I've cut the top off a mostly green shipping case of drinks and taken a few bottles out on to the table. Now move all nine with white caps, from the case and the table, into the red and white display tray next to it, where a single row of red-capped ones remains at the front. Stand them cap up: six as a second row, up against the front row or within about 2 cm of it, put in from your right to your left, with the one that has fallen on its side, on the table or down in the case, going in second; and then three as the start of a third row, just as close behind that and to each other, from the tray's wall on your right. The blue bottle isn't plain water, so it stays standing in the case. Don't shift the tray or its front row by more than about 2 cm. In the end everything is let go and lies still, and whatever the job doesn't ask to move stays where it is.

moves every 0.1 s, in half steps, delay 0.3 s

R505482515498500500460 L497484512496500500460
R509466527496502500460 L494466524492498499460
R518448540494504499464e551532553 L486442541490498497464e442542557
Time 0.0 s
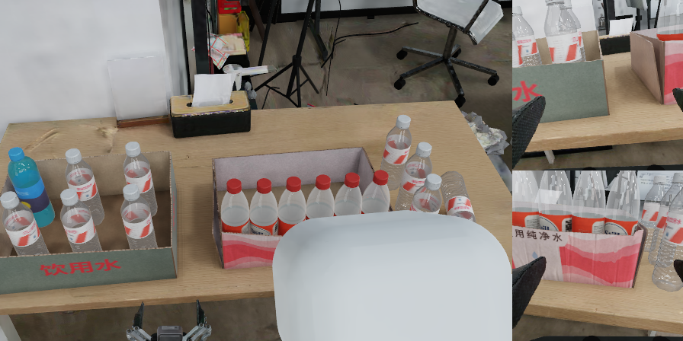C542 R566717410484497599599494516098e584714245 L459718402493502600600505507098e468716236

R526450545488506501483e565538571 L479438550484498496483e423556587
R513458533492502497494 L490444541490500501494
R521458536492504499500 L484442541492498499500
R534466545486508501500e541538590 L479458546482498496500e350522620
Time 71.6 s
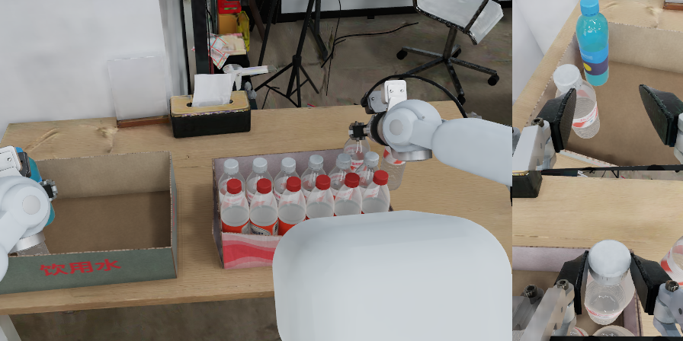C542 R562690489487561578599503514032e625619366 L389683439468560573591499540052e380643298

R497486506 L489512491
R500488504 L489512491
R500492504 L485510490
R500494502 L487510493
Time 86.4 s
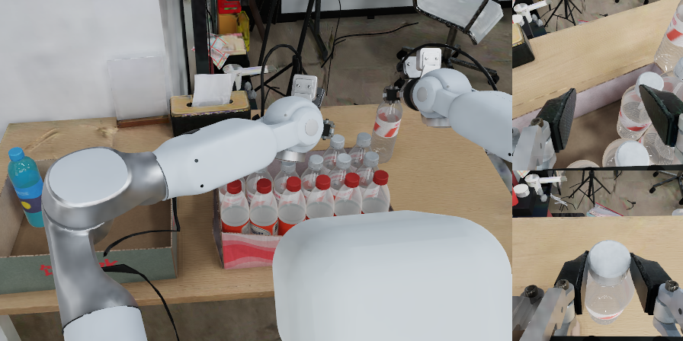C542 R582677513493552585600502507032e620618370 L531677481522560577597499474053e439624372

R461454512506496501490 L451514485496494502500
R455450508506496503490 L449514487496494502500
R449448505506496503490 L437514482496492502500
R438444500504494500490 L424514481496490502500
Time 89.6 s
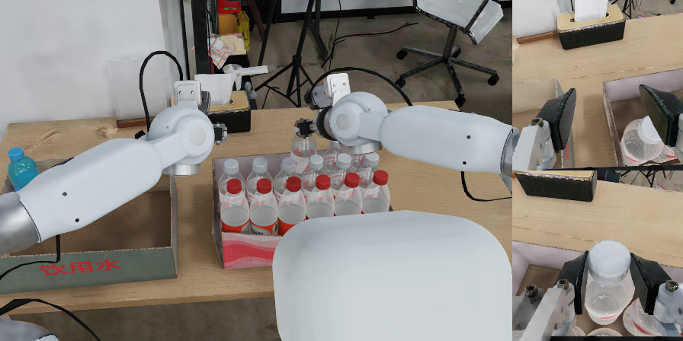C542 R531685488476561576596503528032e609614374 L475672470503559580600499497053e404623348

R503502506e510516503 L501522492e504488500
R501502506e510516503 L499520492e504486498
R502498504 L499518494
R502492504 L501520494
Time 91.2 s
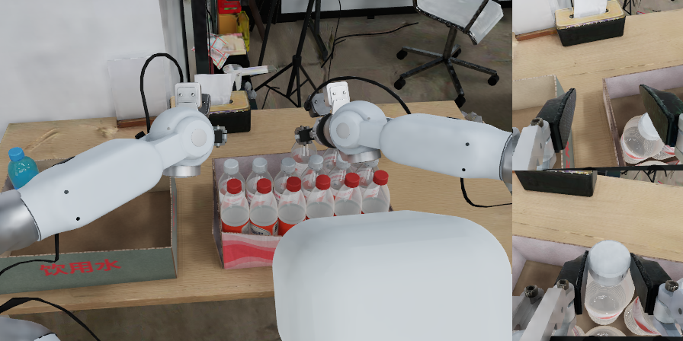C542 R531690487476561576596503528032e610617375 L475673470503561580600499497053e405621347

R503488506 L500506498
R501488506 L500504498
R501488506
R501488506
R501490506
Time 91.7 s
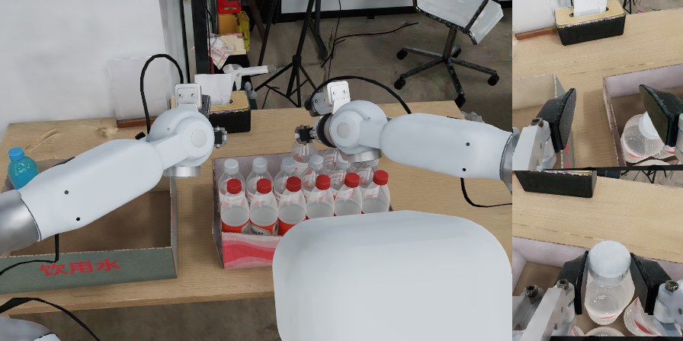C542 R531689488476561576596503528032e610617375 L475674469503561579600499497053e405621348

R501490506
R502492504
R502492504
R502492504
R502492504
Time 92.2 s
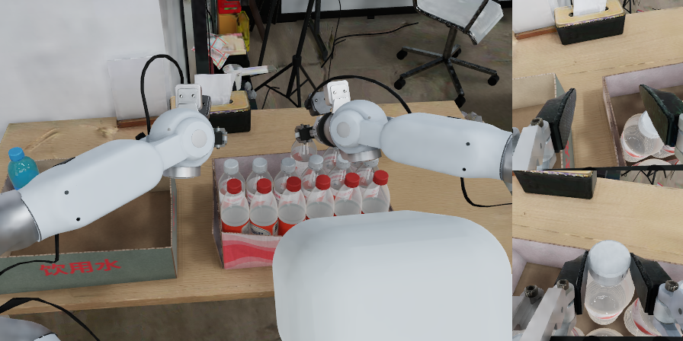C542 R531689488476561576596503528032e610617375 L475674469503561579600499497053e405621348

R502492504
R502492504
R502494502
R502496502
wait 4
R506510497502502500490
R515522491502506500490
R515536485
R510542485496504500490
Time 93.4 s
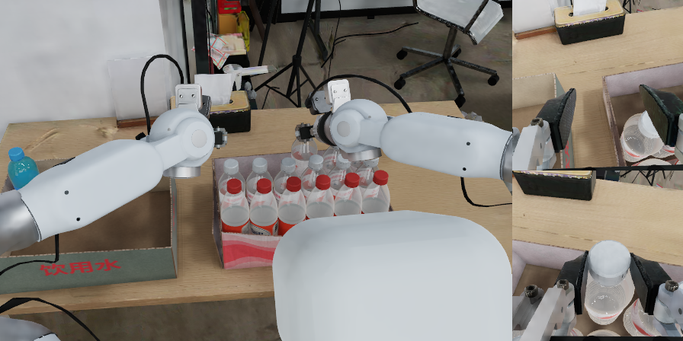C542 R531688488476560577596503527032e610617375 L475674469503561579600499497053e405621348

R505534490
R503530492
R501522494498500498522
R501516494498500498522
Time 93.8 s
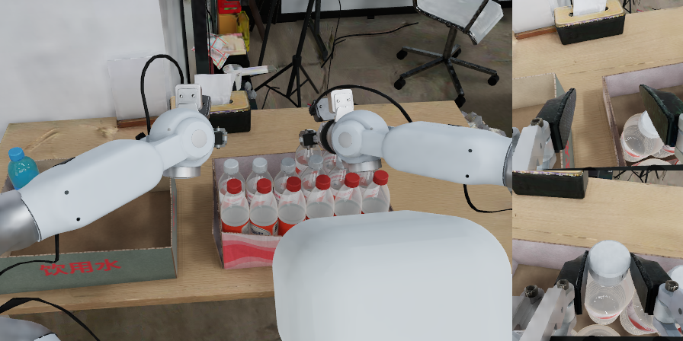C542 R534692487479559578597503524032e612618375 L475674469503561579600499497053e405621348

R498510496498498500519e504510502
R499518492498498500506e504510502
R504504484
R505488472
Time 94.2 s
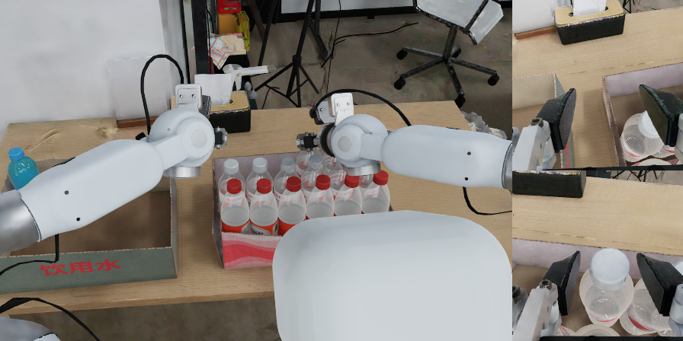C542 R534693487479558579597503523049e612619375 L475674469503561579600499497053e405621348

R505470464
R504466460
R504478460
R504486462e521502486
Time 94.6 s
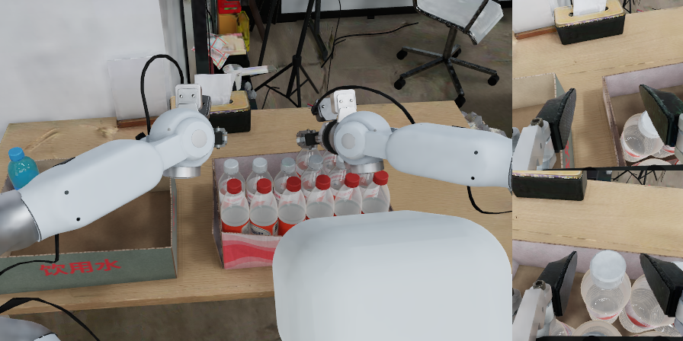C542 R535689485479558579597504523052e614618373 L475674469503561579600499497053e405621348

R505494466e519506490
R503498472
R503504474494498497500
R500504478
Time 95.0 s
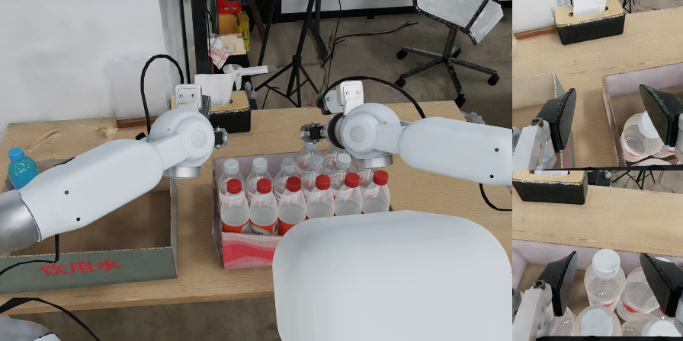C542 R536681480479558579597504523052e618615369 L475674469503561579600499497053e405621348

R500504480
R502508480
R502508482
R502510484
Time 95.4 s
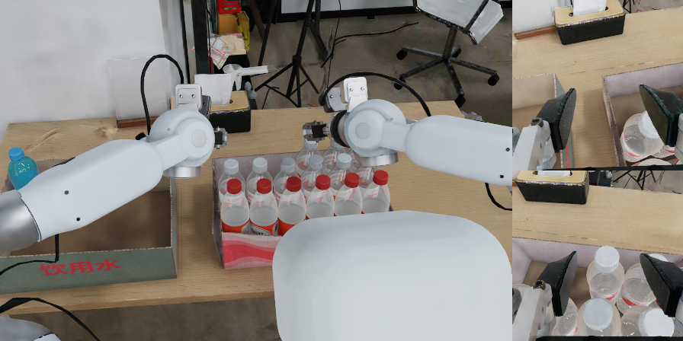C542 R536678476479558579597504523052e620615367 L475674469503561579600499497053e405621348

R502510484
R502508482
R501512486
R499516490
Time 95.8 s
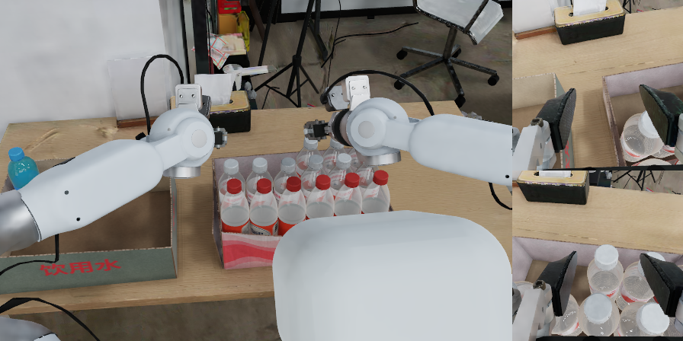C542 R537676475479558579597504523052e621614366 L475674469503561579600499497053e405621348

R499520490
R499520490
R499520490
R501520492
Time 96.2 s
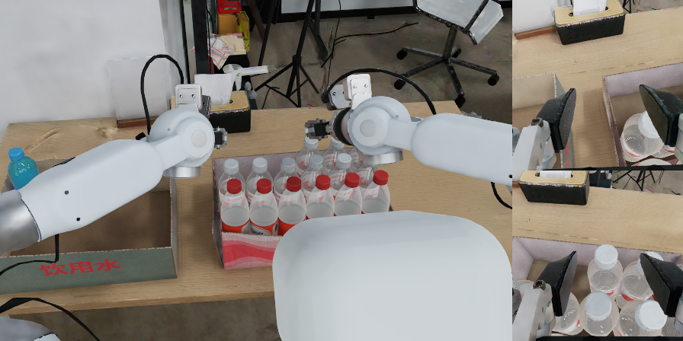C542 R537675474479558579597504523052e622614366 L475674469503561579600499497053e405621348

R501520492
R501516494
R501516494
R501516494
R500512496
R500508496
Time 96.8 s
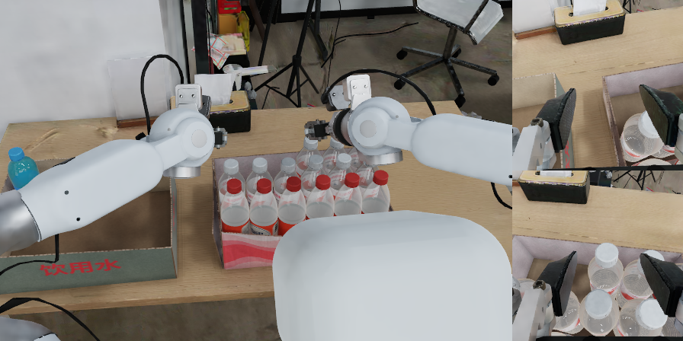C542 R537675474479559578597503523052e622614366 L475674469503561579600499497053e405621348

R498504498
hold
hold
hold
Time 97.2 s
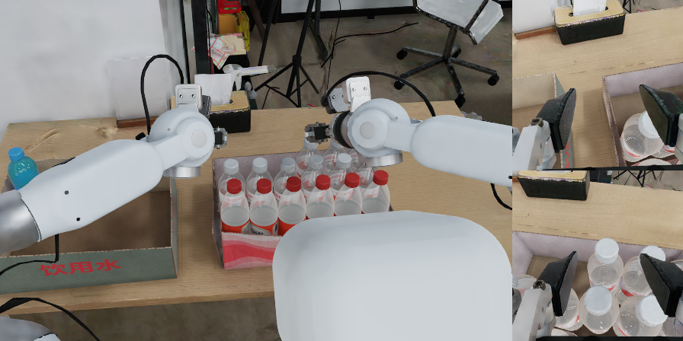C542 R537677473479559578597503524052e622614366 L475674469503561579600499497053e405621348

hold
hold
hold
hold
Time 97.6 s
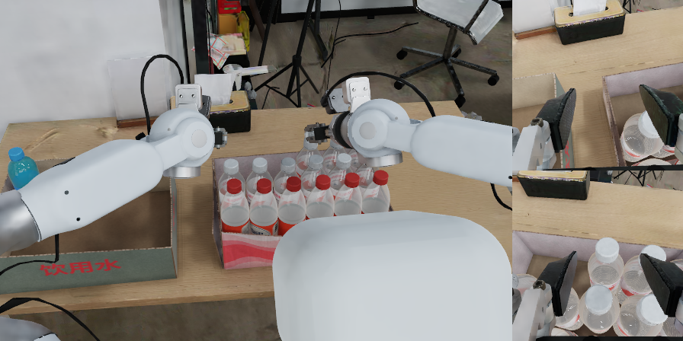C542 R537677473479559578597503524052e622614366 L475674469503561579600499497053e405621348

hold
hold
hold
hold
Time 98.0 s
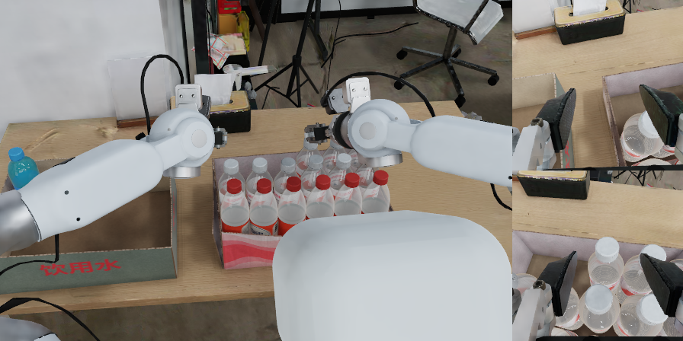C542 R537677473479559578597503524052e622614366 L475674469503561579600499497053e405621348

hold
hold
hold
hold
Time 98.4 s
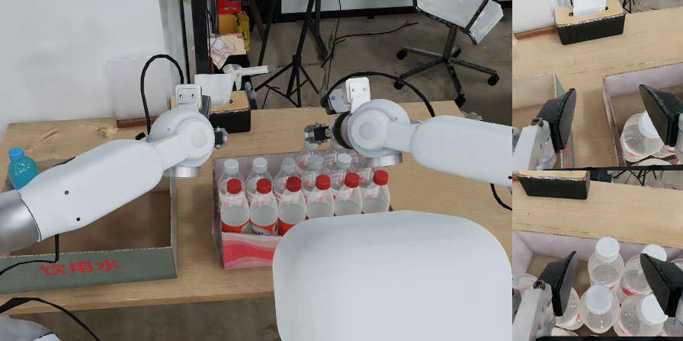C542 R537677473479560578597503524052e622614366 L475674469503561579600499497053e405621348

done
